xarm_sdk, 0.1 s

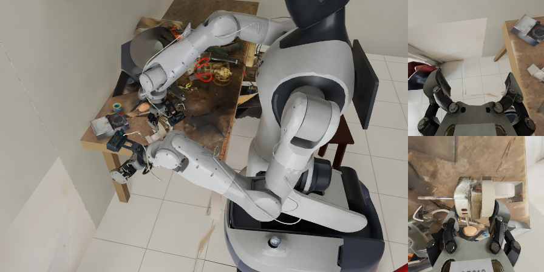R 516 -75 52, 0 0 -100, 60 80 0, 70. L 561 248 164, 81 -12 -57, -15 -99 -1, 126. Camera 180 873 1008, 10 -68 -72, -99 -15 0
right.set_servo_cartesian([516.4, -75.2, 52.2, -179.9, -0.2, 142.9])
right.set_gripper_position(472)
left.set_servo_cartesian([561.3, 248.0, 164.5, -179.2, -55.0, -9.3])
left.set_gripper_position(850)

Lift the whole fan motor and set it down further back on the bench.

right.set_servo_cartesian([517.3, -75.2, 50.4, -179.9, 0.0, 143.0])
right.set_gripper_position(197)
